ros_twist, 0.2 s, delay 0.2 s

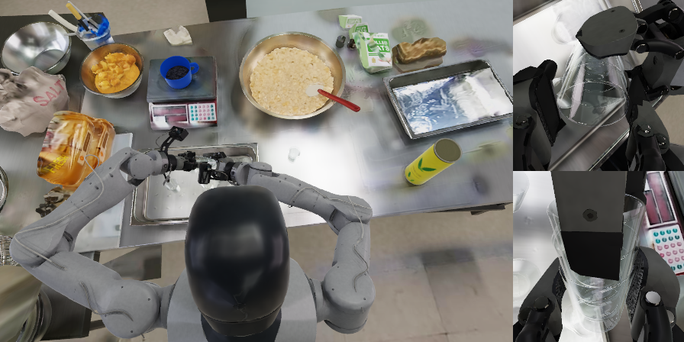R 481 144 171, 44 80 -39, 83 -20 53, 51. L 467 164 203, 29 -64 -71, -48 -74 48, 51. Camera 29 -46 1209, 36 0 -93, -4 -100 -2

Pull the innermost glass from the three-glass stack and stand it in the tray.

right_twist: {linear: {x: 0.009, y: -0.008, z: -0.004}, angular: {x: 0.00, y: 0.00, z: 0.00}}
right_gripper: {position: 0.010}
left_twist: {linear: {x: -0.020, y: 0.057, z: 0.059}, angular: {x: 0.00, y: 0.00, z: 0.00}}
left_gripper: {position: 0.010}
